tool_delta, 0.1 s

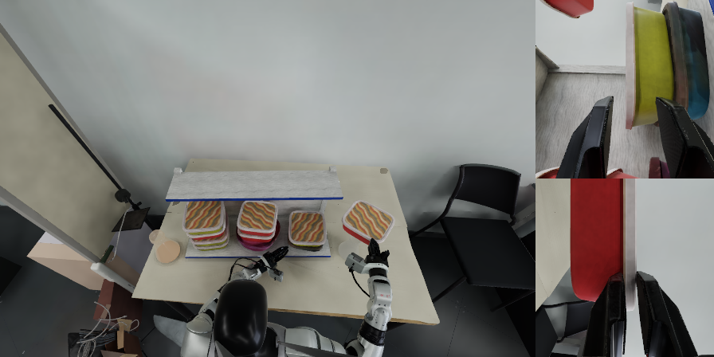R 339 747 360, 17 11 98, 1 -99 11, 9. L 61 920 413, 84 -6 54, 4 100 4, 30. Camera 1016, -1 76 65, 100 1 0

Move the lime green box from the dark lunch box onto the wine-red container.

R499499500501500500491 L502498501500501500499
